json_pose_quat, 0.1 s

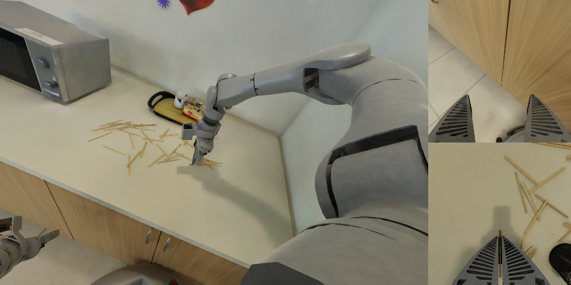R 484 -351 62, 0 -1 -100, 96 -28 0, 3. L 455 224 -176, 53 -2 -85, -2 -100 1, 119. Base. Head -33 45. Camera 60 -10 641, 57 -54 -62, -45 -84 32
{"right": {"position": [0.484, -0.351, 0.062], "rotation": [0.001, 0.799, 0.601, -0.003], "gripper": 0.003}, "left": {"position": [0.455, 0.224, -0.176], "rotation": [0.009, 0.962, -0.008, 0.274], "gripper": 0.119}, "base": [0.000, 0.000, 0.000], "head": [-0.583, 0.788]}

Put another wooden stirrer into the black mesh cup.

{"right": {"position": [0.485, -0.351, 0.063], "gripper": 0.002}}
